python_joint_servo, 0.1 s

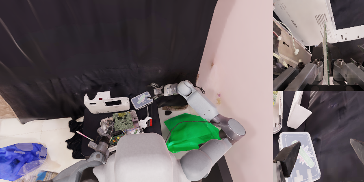R joints -2 33 -36 90 25 10 -50, 551 -85 213, 26 81 -53, 83 10 55, 81. L joints 97 -22 -1 -130 -118 -36 14, 370 171 139, 92 -33 -20, 10 -29 95, 7. Camera -2 15 1212, 49 -2 -87, -6 -100 -1
right.servo_j([-0.038, 0.582, -0.625, 1.568, 0.430, 0.171, -0.866])
right.gripper.move(0.081)
left.servo_j([1.700, -0.384, -0.020, -2.263, -2.068, -0.634, 0.239])
left.gripper.move(0.007)

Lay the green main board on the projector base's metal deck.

right.servo_j([-0.176, 0.523, -0.589, 1.486, 0.223, 0.472, -0.649])
right.gripper.move(0.082)
left.servo_j([1.526, -0.587, 0.063, -2.307, -1.747, -0.581, -0.163])
left.gripper.move(0.000)
